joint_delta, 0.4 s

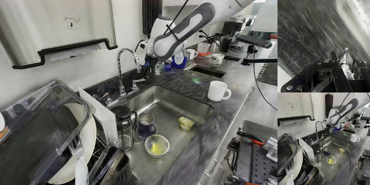R joints -17 34 9 -99 -8 152 -48, 751 -113 87, 34 -4 -94, -64 73 -26, 24. Camera 313 523 453, 52 -67 -53, -80 -60 -4

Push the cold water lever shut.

R490514509521493489470501
